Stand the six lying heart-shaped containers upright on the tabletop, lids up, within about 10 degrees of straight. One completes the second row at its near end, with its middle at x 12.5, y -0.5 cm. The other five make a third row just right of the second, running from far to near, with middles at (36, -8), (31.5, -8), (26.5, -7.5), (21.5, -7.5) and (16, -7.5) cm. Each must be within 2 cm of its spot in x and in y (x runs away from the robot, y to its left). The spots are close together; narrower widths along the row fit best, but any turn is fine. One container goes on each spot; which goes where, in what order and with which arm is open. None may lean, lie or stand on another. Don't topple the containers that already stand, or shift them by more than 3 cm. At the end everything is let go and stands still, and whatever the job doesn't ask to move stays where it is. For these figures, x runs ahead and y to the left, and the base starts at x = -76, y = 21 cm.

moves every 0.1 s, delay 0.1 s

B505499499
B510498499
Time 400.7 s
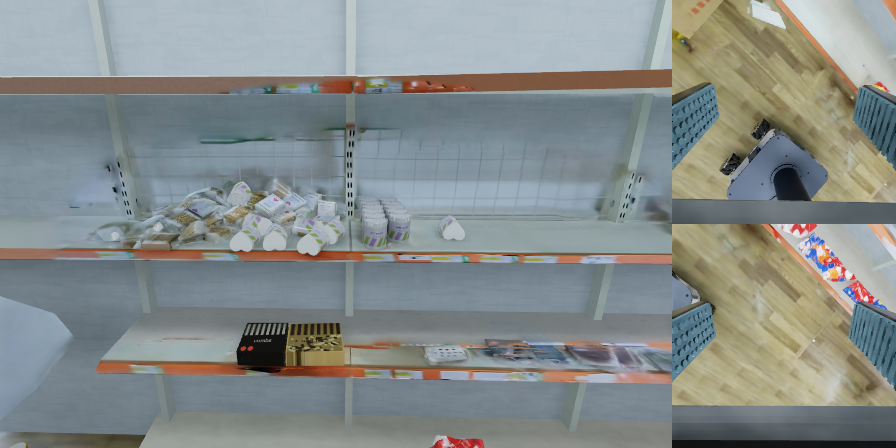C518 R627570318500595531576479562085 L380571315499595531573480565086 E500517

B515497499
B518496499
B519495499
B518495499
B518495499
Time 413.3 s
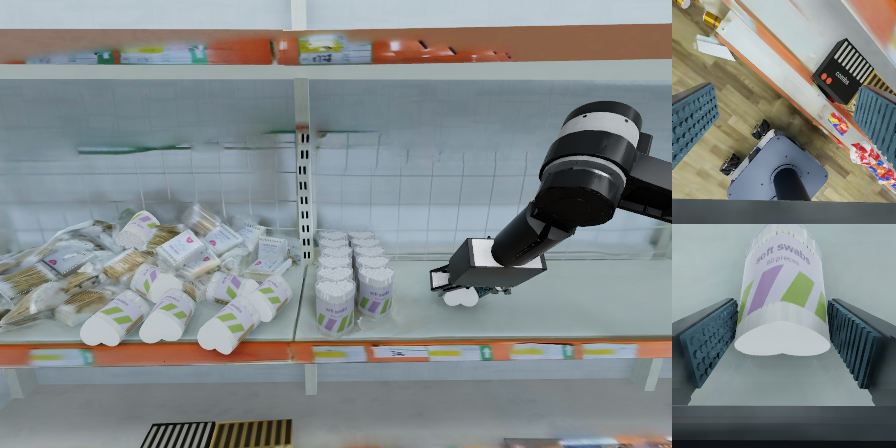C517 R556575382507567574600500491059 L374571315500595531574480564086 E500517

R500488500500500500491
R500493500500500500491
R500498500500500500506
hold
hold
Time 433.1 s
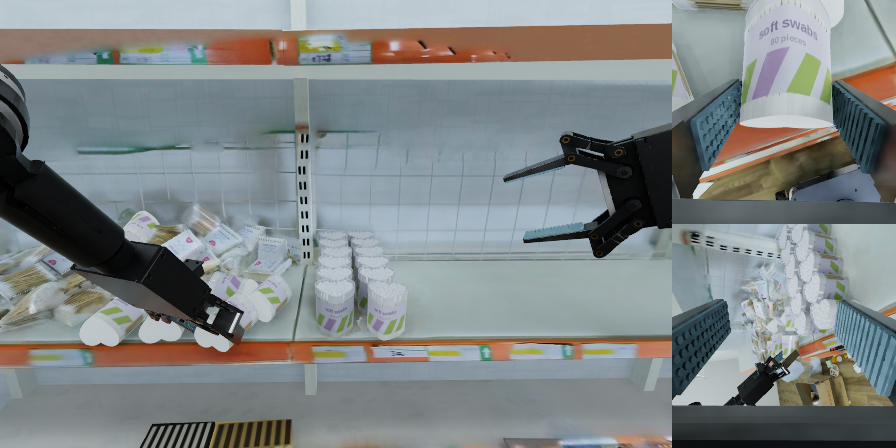C517 R554525345428539557537592483070 L456574350520581555594500467058 E500517

L498487495500500500495
L498487495500500500495
L498488494500500500506
L498488494
L499493497
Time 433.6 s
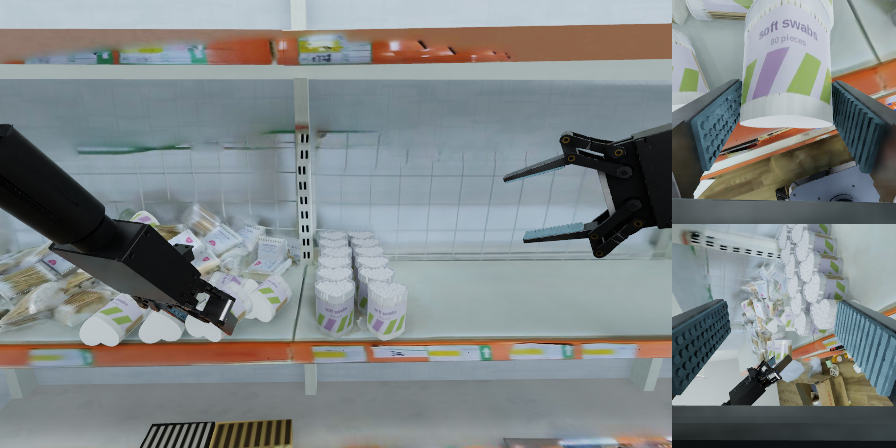C517 R554525345428539557537592483070 L455567347520581555594500467058 E500517

L500498499
hold
hold
L502498503502500501500
L509493510506502504500
L518486519511504509500
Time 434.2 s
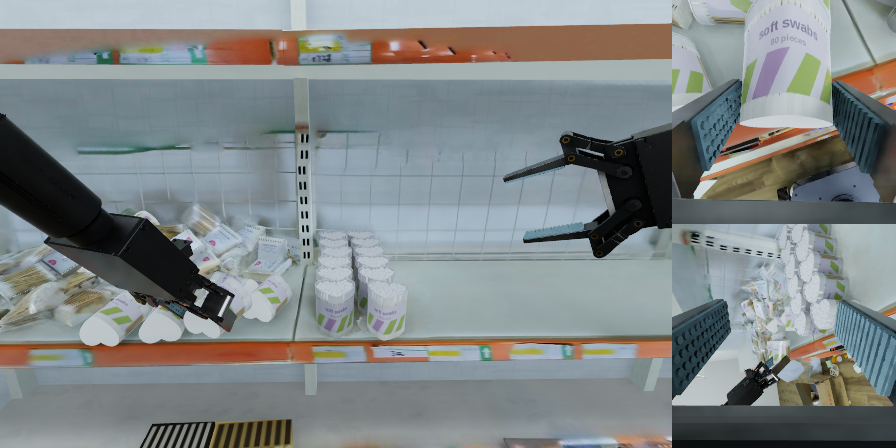C517 R554525345428539557537592483070 L456565347519580557594502466058 E500517

L529479525517507513500
L540473527522510515500
L552467526525511517500
L564463521527513519500
L574463512529515521500
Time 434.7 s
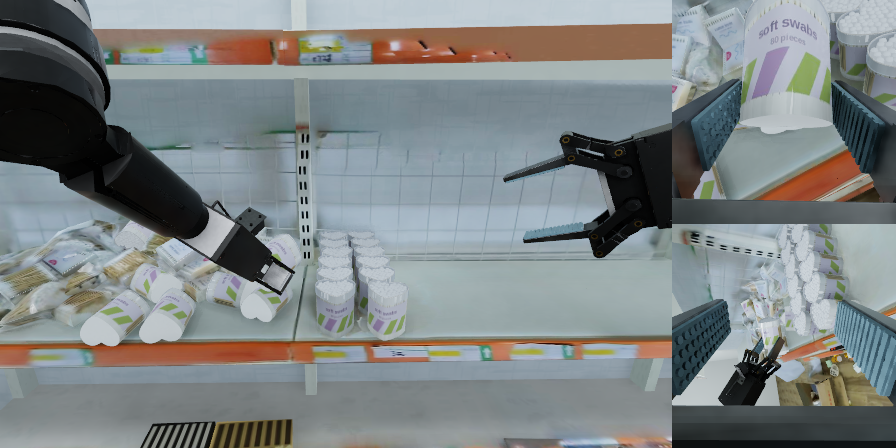C517 R554525345428539557537592483070 L476551360512558581583539460058 E500517

L582465502529516521500
L586470490528517520500
L585476481526517518500
L578484475523515516500
L567491473519512514500
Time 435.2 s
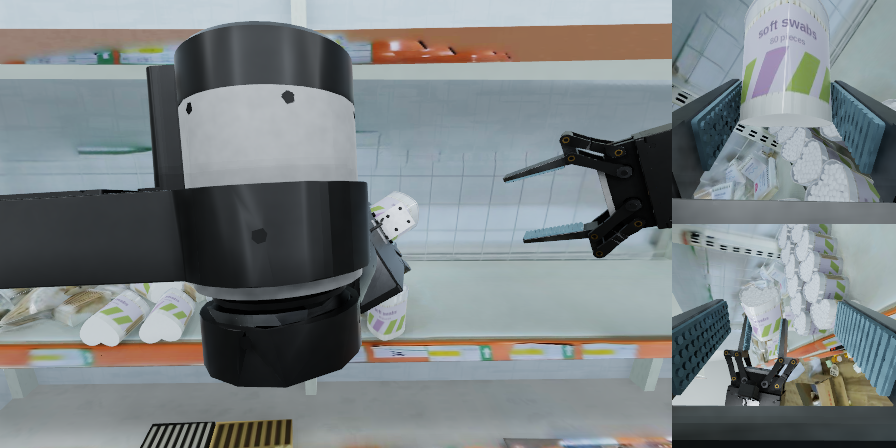C517 R554525345428539557537592483070 L518535357525518595550582472058 E500517

L551496477514509511500
L530499485508506506500
L511500494503503502500
L502499499
hold
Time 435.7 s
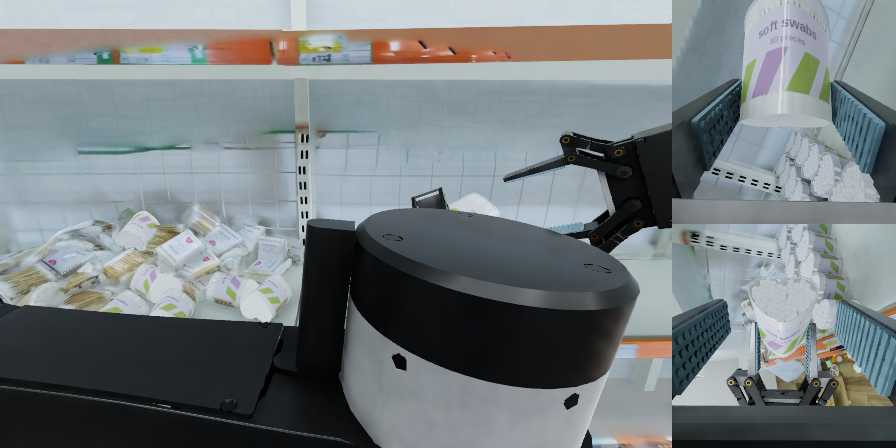C517 R554525345428539557537592483070 L536533349535505594536592482058 E500517

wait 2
R490505510
R471516527
R466521529
R481513513
R495504503
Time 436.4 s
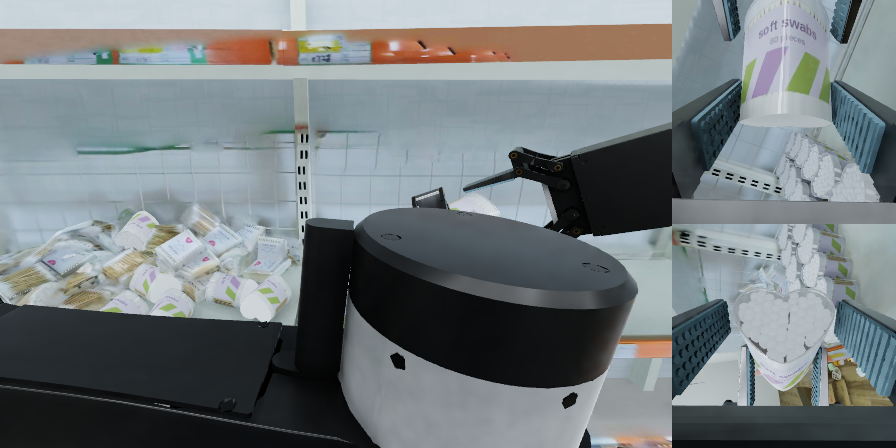C517 R544531353428539557536592483070 L536533349535505594536592482058 E500517

hold
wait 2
R500499500500501500495
R500500500500501500495
R500500500500500500495
R500500500500500500491
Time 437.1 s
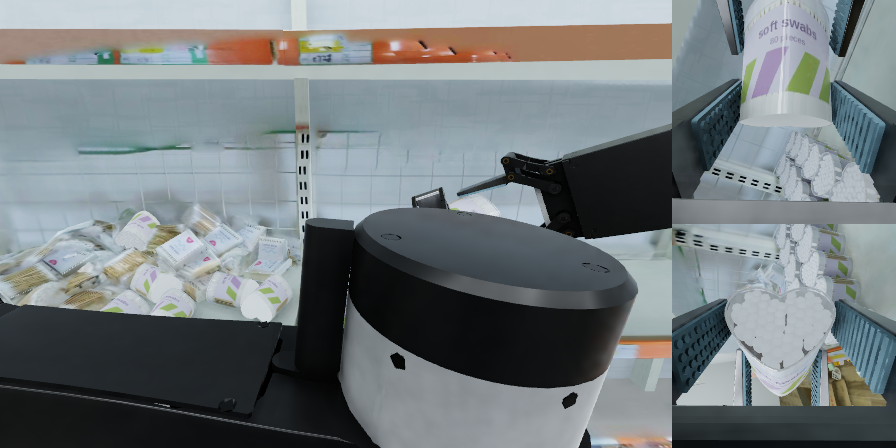C517 R544531354428539558536592483066 L536533349535505594536592482058 E500517

R500500499500500500491
R500500500500500500491
R500500500500500500491
R500500500500500500495
R500500500500500500495 L500500500500500500516
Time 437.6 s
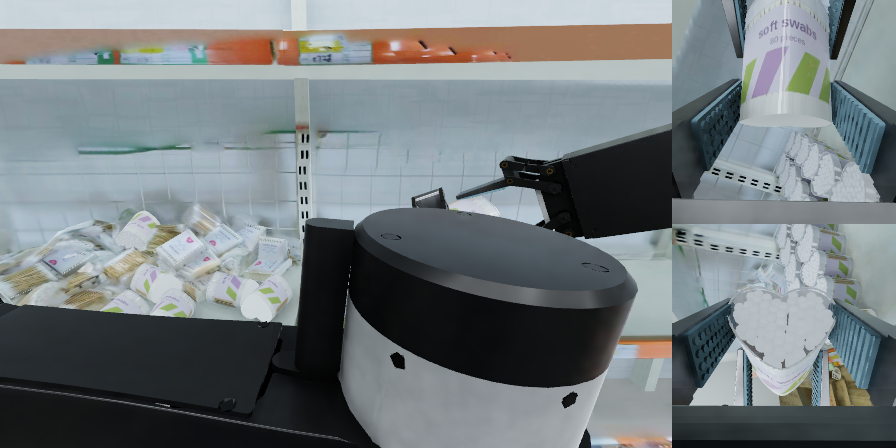C517 R544531354428539558536592483058 L536534349535505594536592482058 E500517

R500500500500500500495 L499501500500500500516
R500500500500500500506 L498501499500500500513
L498501499500500500505
hold
hold
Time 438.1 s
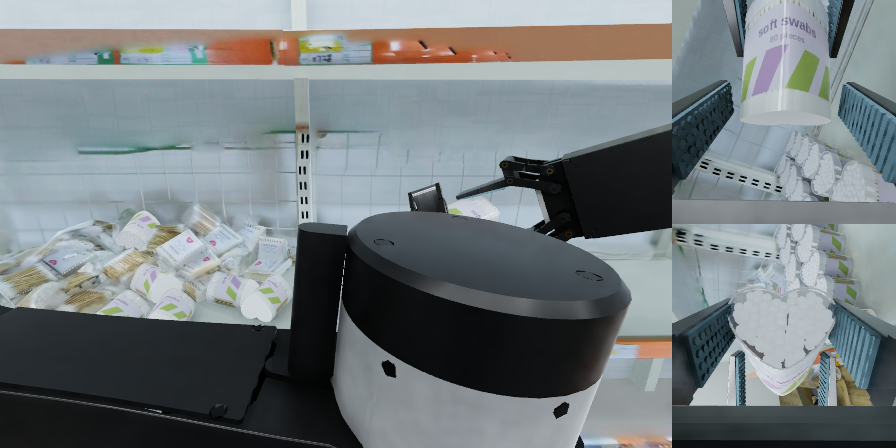C517 R544531354428539558536592483058 L536534349535505593536592482071 E500517

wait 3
L493502501
L479508503
L476510504
L487505503
L497500501
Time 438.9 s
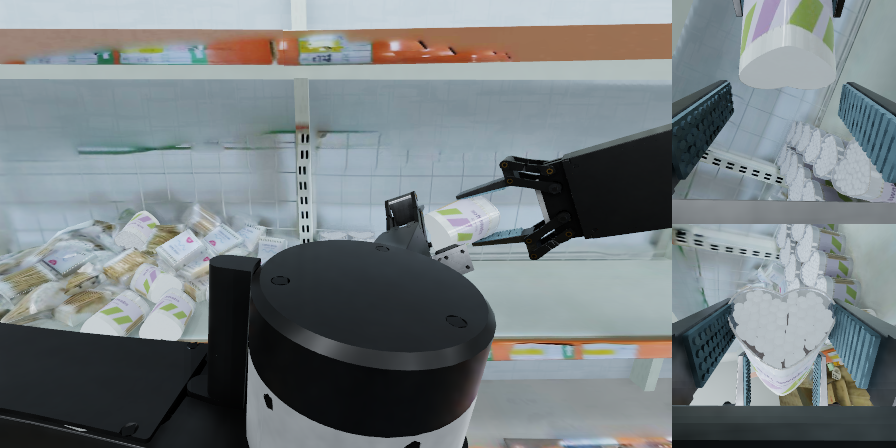C517 R544531354428539558536592483058 L529536350535504593535592482071 E500517

hold
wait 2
L492500504498498498500
L470499515493492492500
L442500527486485484500
L416505533480479478500
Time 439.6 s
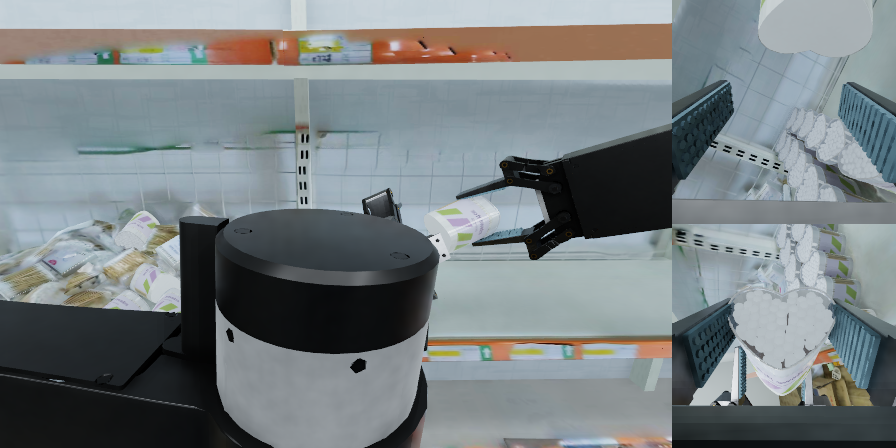C517 R544531354428539558536592483058 L520536354528509596545587479071 E500517

L398513530476475473500
L389524520474472470500
L388533507472470469500
L395539492472470469500
L408541478473471471500
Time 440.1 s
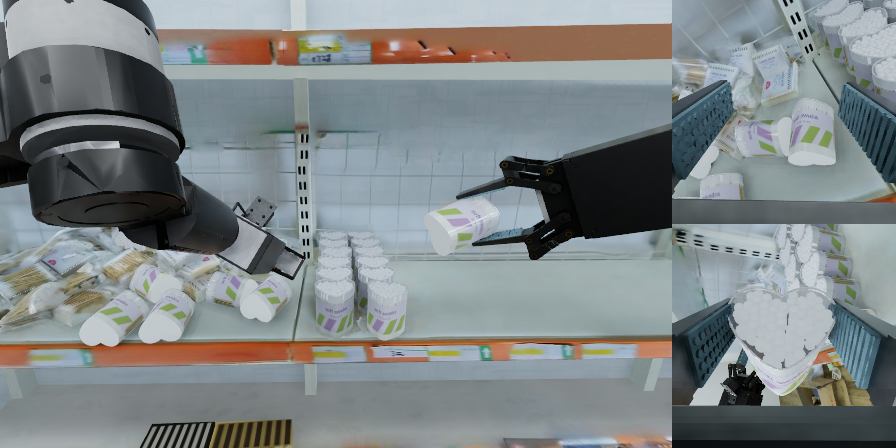C517 R544531354428539558536592483058 L466548364496548588591539483071 E500517

L425539470475475475500
L443532467479479480500
L460523472484485485500
L478514482490491491500
L492505493496496497500
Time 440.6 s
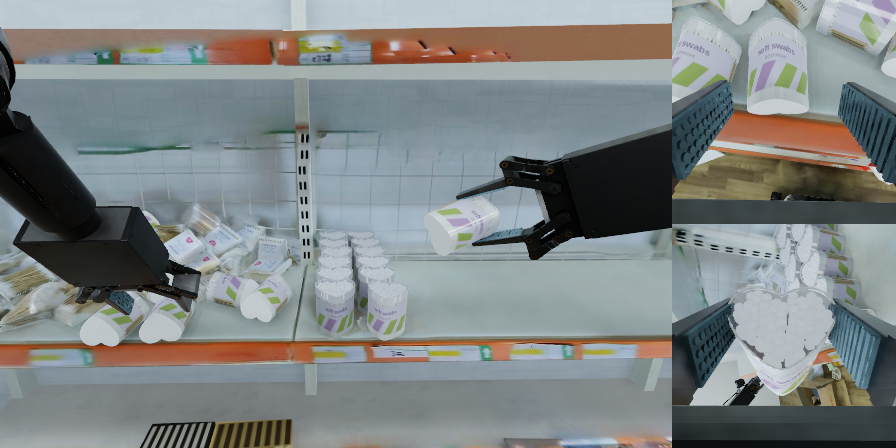C517 R544531354428539558536592483058 L434564351491579560599501514071 E500517

hold
hold
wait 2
R501501503500500499500
R501506512502501496500
R502513525504502491500
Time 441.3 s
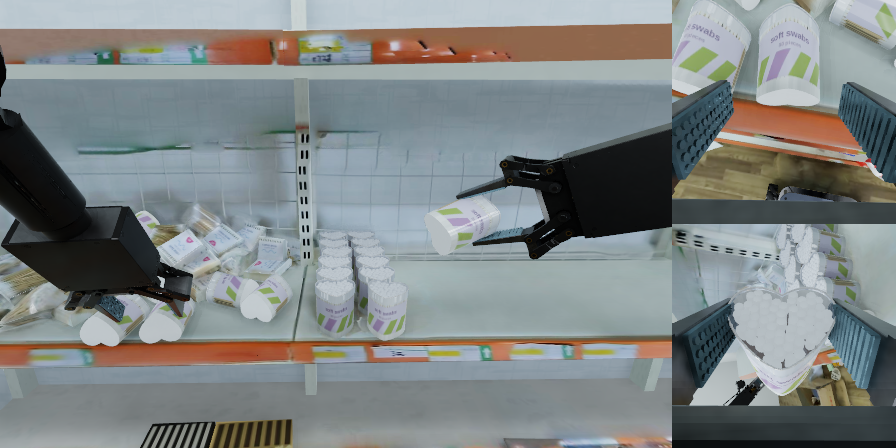C517 R544532355429540558537591483058 L433565349491581558599500516071 E500517

R503520536505503486500
R503525544507503482500
R502528550509502479500
R502529555510502476500
R500528557510502475500
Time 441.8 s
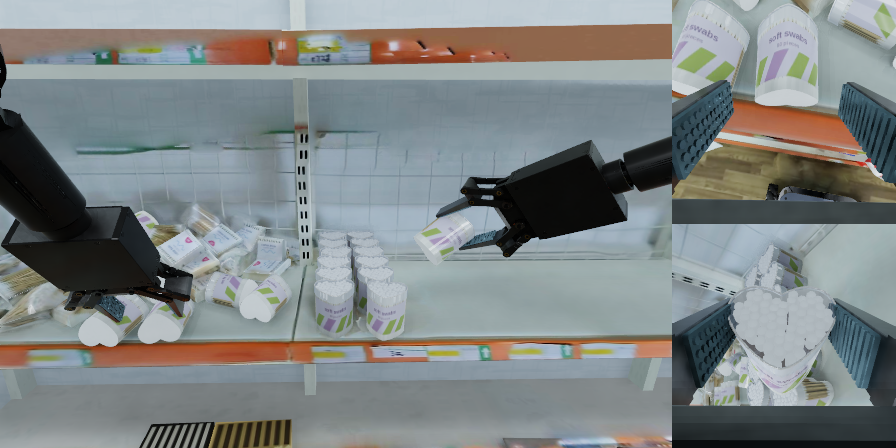C517 R547543377447551567563577492058 L433565349491581558599500516071 E500517

R497527557511501474500
R493525555511500473500
R489521551511499473500
R486518546511498474500
R483515540511498476500
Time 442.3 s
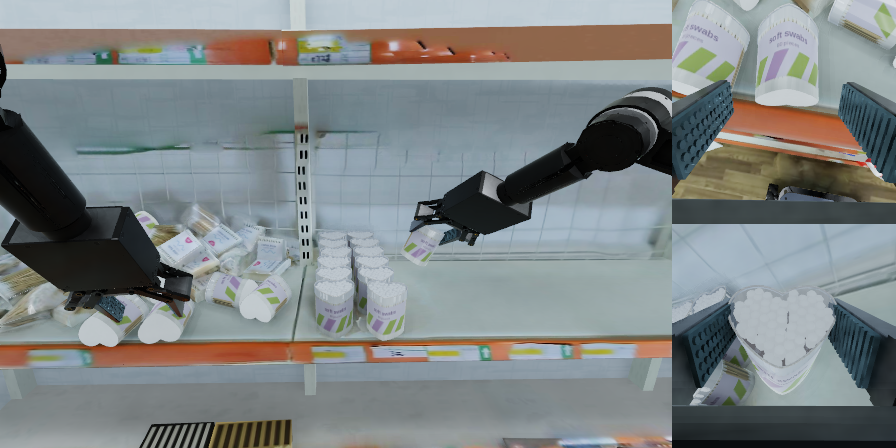C517 R545555406474555579592539503058 L433565349491581558599500516071 E500517

R481511533510498478500
R480508526509497481500
R483506520507497485500
R487504514505498489500
R491502508503499494500
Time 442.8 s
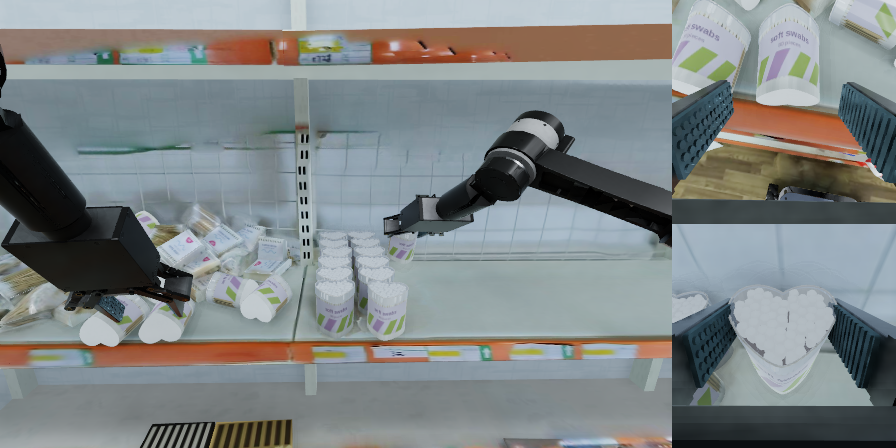C517 R537559421489548587599504511058 L433565349491581558599500516071 E500517

R496501503
hold
hold
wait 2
R499501502499501500500
R497504506496501499500
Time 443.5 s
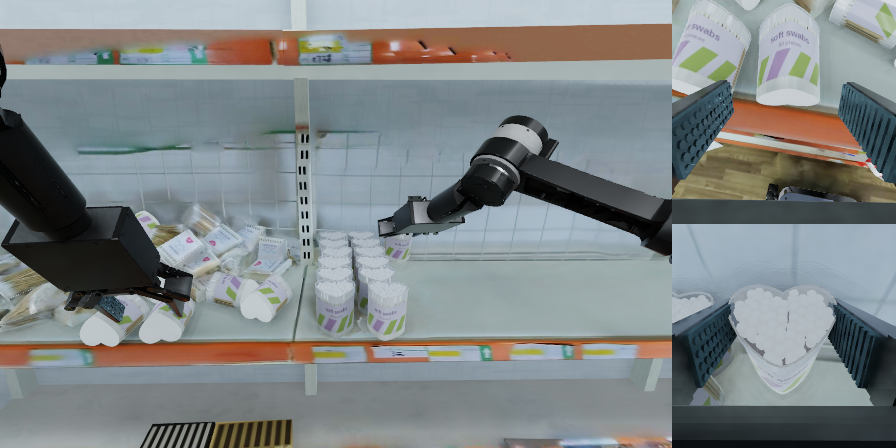C517 R535560423490547588599500511058 L433565349491581558599500516071 E500517

R494508508493500498500
R491509508491500499500
R490508505492500500500
R491506502495499500500
R495503500
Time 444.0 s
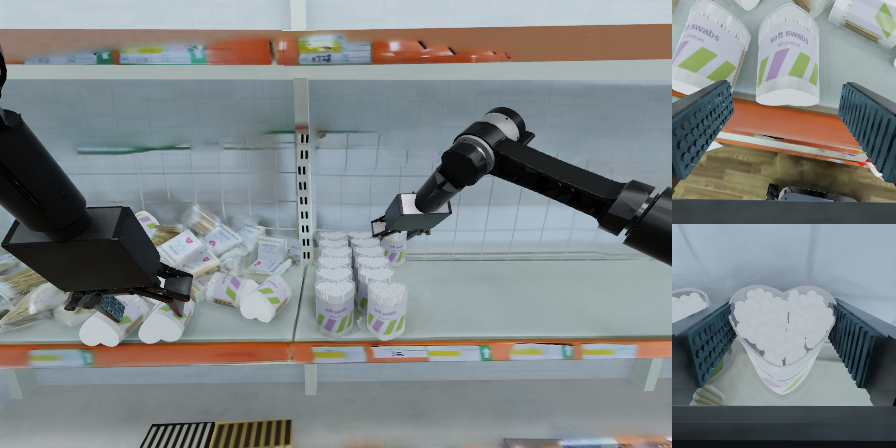C517 R532564427491558581599500511058 L433565349491581558599500516071 E500517

hold
hold
hold
hold
R501500500500501500515
R502500500500500500515
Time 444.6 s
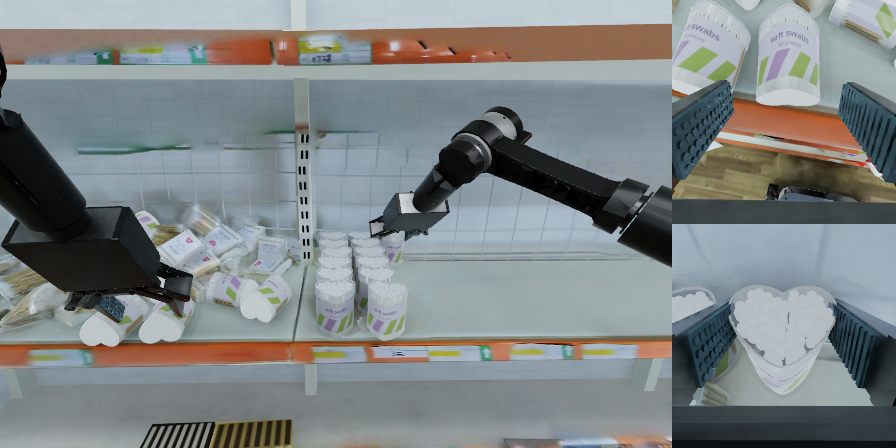C517 R532564427491559581599500511059 L433565349491581558599500516071 E500517

R502500500500500500513
R502500501500500501505
R501495500505500501500
R501490498510501501500
R502489498512500501500
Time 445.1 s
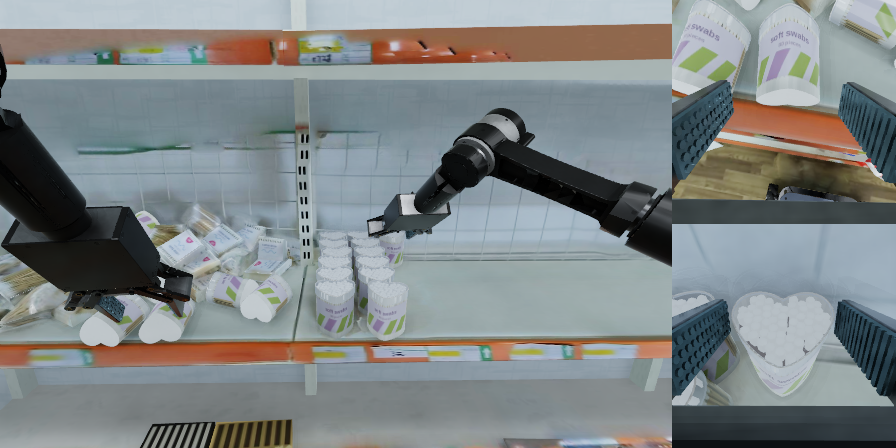C517 R532562426490554583599500511070 L433565349491581558599500516071 E500517

R502489499513500501500
R503490499513500501500
R502490498512500501500
R502494499507500500500
hold
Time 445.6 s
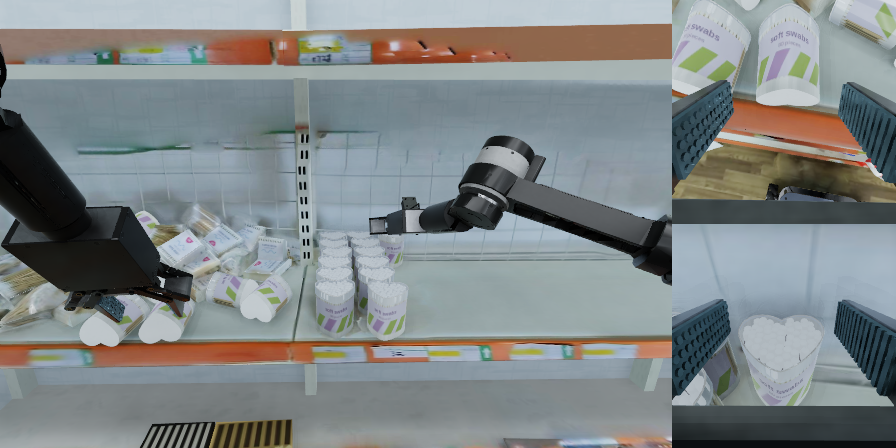C517 R532557425489535593599500511070 L433565349491581558599500516071 E500517

hold
hold
hold
R502500499499500501500
R508499497498501503500
R516498494496502506500
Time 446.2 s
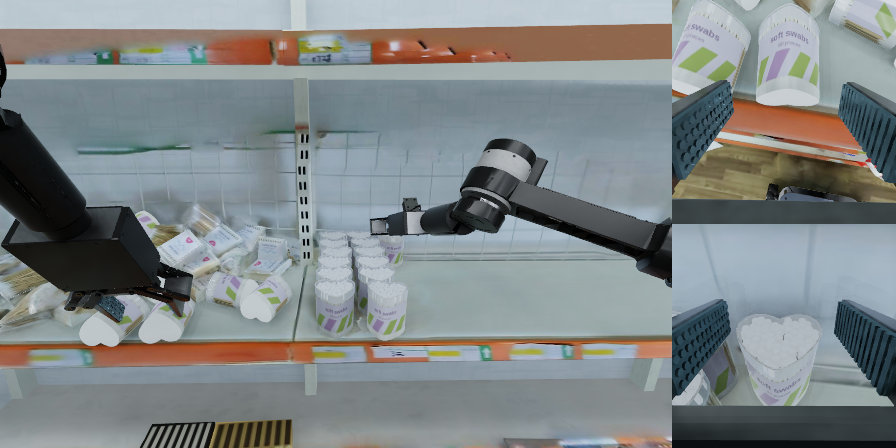C517 R533557425489535593599501511070 L433565349491581558599500516071 E500517

R523497490494503509500
R529496485492504512500
R531495480491505515500
R531492475490505517500
R530490469489503518500
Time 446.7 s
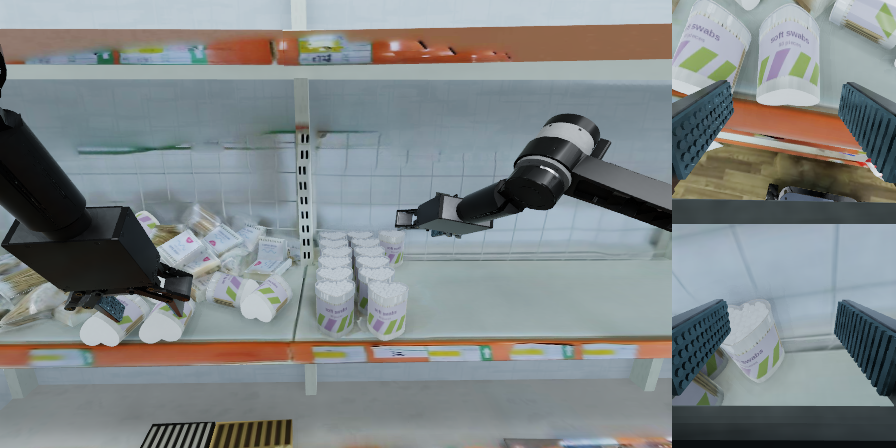C517 R545556417486545588597523503070 L433565349491581558599500516071 E500517

R527488463489503520500
R523486457489502522500
R517483452488501523500
R513479448488500523500
R507476445490498523500
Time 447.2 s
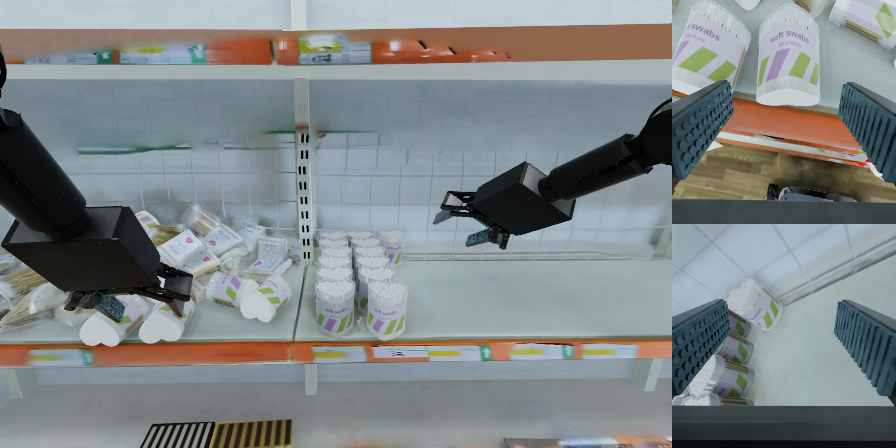C517 R556549395469555578581558492070 L433565349491581558599500516071 E500517

R502474443491497523500
R500472443491497522500
R498471444492496520500
R496472446494494519500
R495474450495494517500
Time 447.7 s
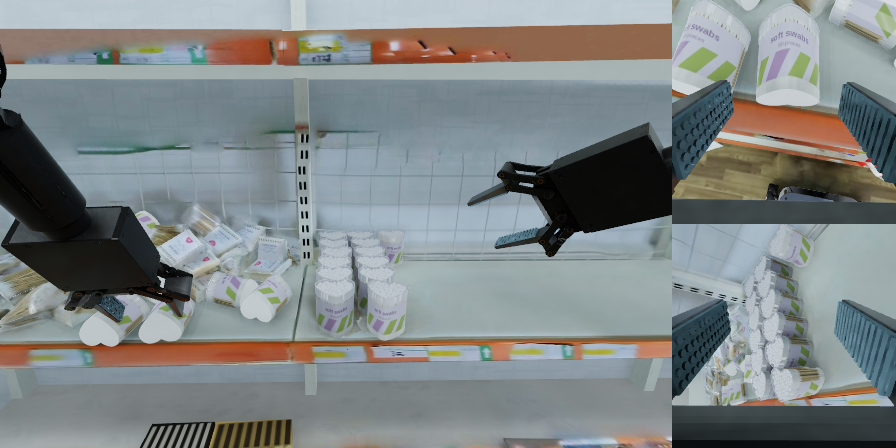C517 R555536365443549566554583485070 L433565349491581558599500516071 E500517

R496476456495495514500
R497479463496495511500
R498485473498497508500
R499491485499498505500
R500496494
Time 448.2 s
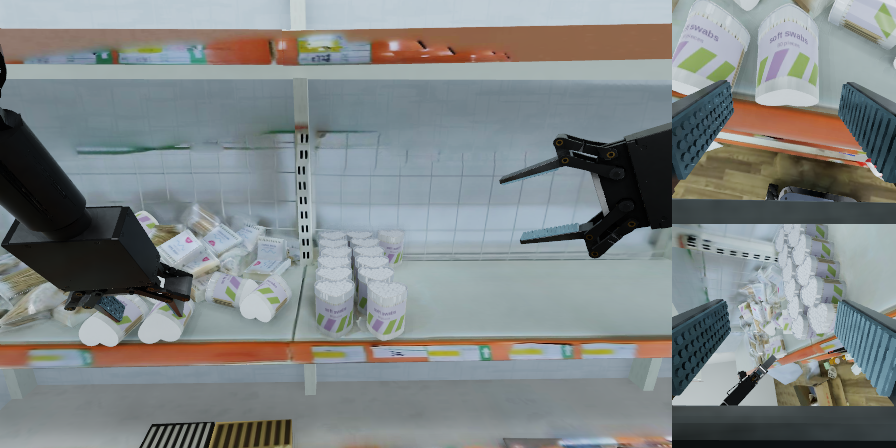C517 R553526346429540558537591483070 L433565349491581558599500516071 E500517

hold
hold
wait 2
L499511508
L497532523
L496538524500501500500
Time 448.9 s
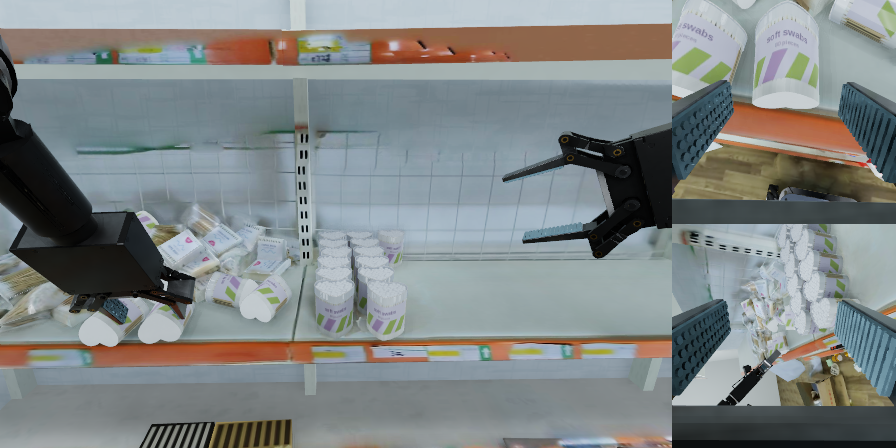C517 R553525345428539557536592483070 L433569352491581558599501515071 E500517

L498521511
L499505502
hold
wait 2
L500500500500500500495
L500500501500500500495
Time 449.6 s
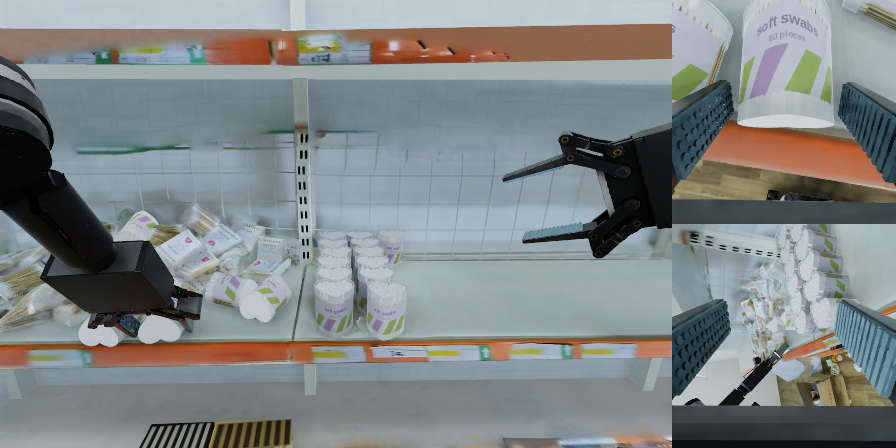C517 R553525345428539557536592483070 L432577356491581558599500515071 E500517

L500500500500500500495
L500499500500500500491
L500494500500500500491
L500490500500500500491
L500493500500500500491
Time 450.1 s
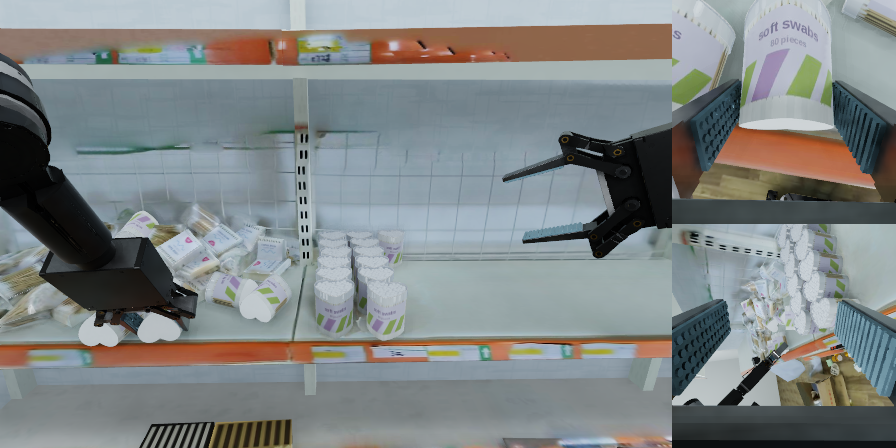C517 R553525345428539557536592483070 L432575357491581558599500515058 E500517

L500498500500500500495
L500500500500500500495
L500500500500500500495
L504497503502501501506
L514488510506506504500
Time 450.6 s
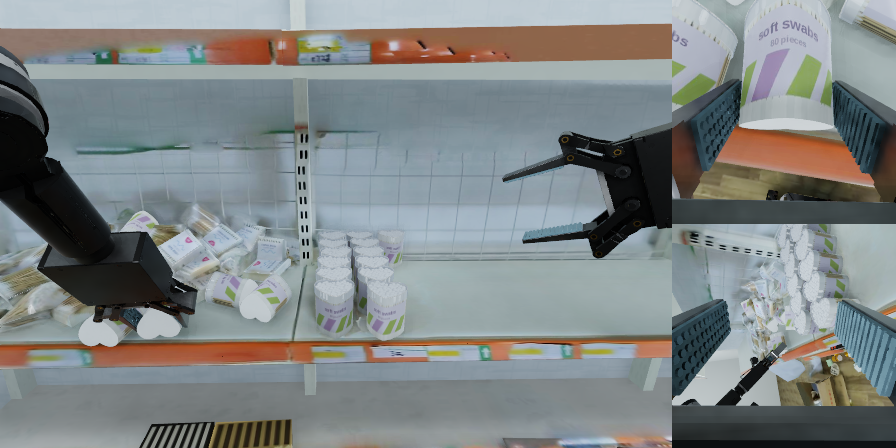C517 R553525345428539557536592483070 L432574357491581558599500515058 E500517

L529477518510511509500
L545466523515516513500
L561458523519520517500
L575452520522523521500
L589450512524525524500
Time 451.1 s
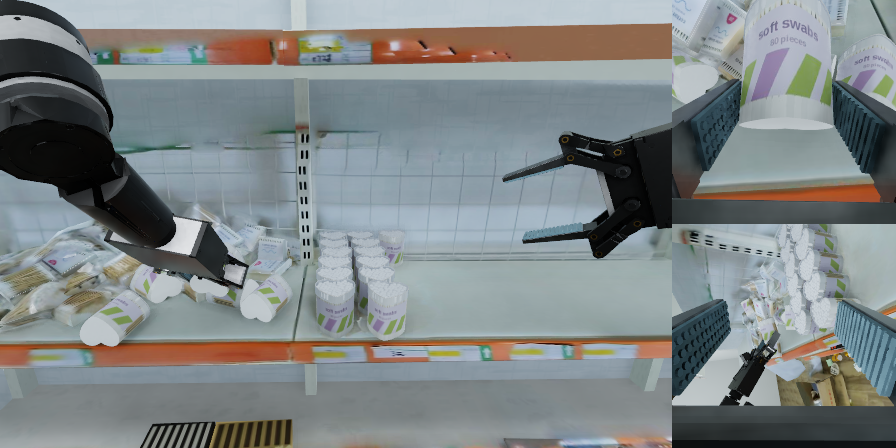C517 R553525345428539557536592483070 L454558367494561579597522490058 E500517

L598452501525525525500
L604457489525526527500
L606466478525525527500
L601476470524522525500
L591486466521520523500
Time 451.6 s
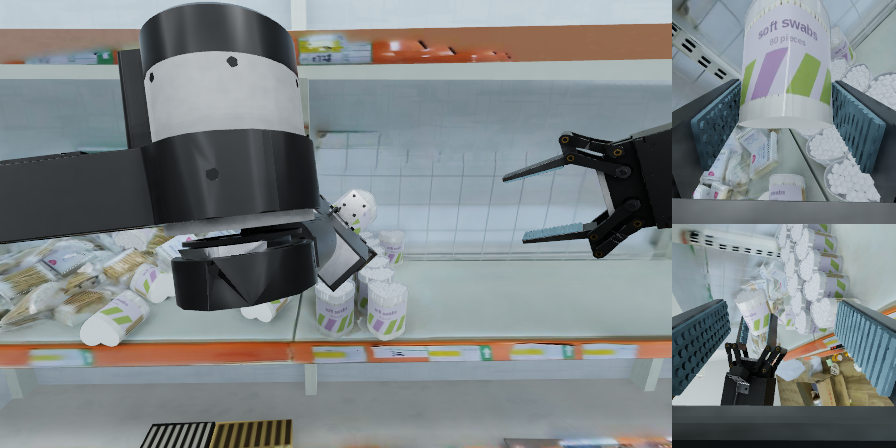C517 R553525345428539557536592483070 L506536363516522596564572473058 E500517

L576494466518517520500
L556500471513512515500
L533502482508507508500
L513501493503503503500
L503500498
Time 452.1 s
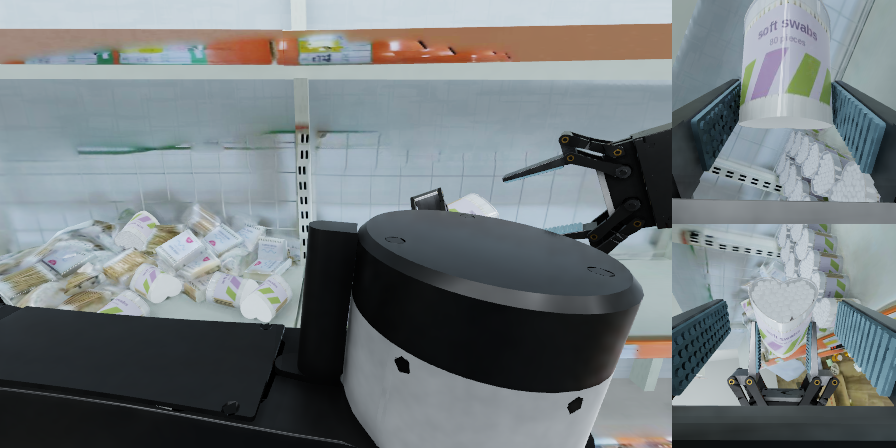C517 R553525345428539557536592483070 L536534349535505594536592482058 E500517

hold
hold
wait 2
R489506510
R469517526
R464521528
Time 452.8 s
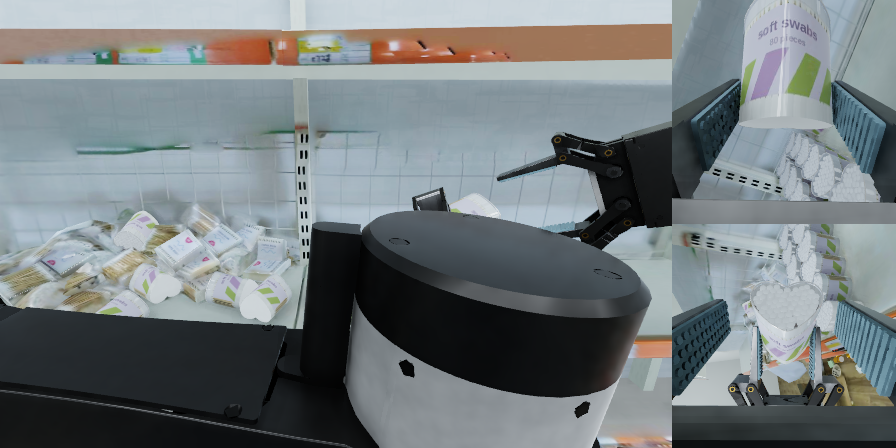C517 R550526348428539558535592483070 L536533349535505594536592482058 E500517

R480513513
R495504502
hold
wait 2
R500500501500501501495
R500500501500501500495
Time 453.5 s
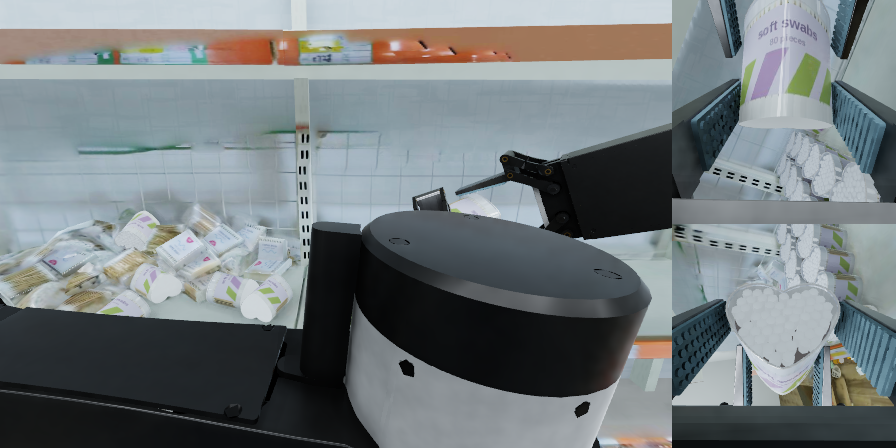C517 R543531353428539557536592483070 L536533349535505594536592482058 E500517

R500500500500500500495
R500500500500500500491
R500500500500500500491
R500500500500500500491
R500500500500500500491
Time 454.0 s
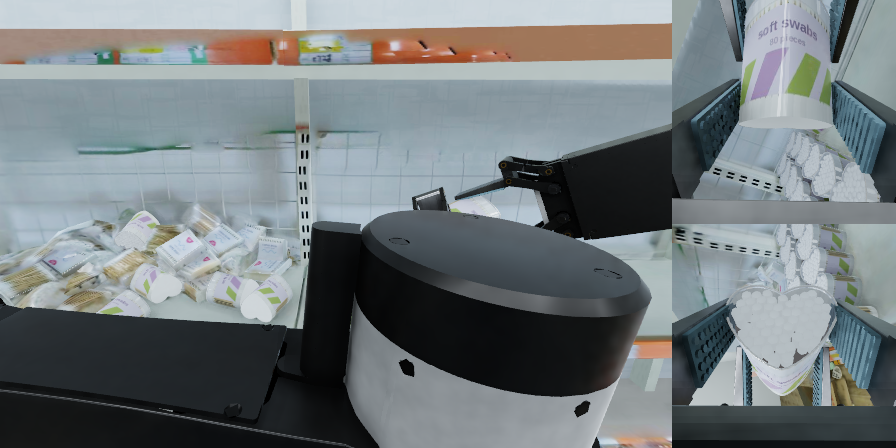C517 R543531353428539557536592482058 L536533349535505594536592482058 E500517

R500500500500500500495
R500500500500500500495 L499500500500500500515
R500500500500500500495 L499500500500500500515
R500500500500500500506 L498500500500500499513
L498501499500500500505
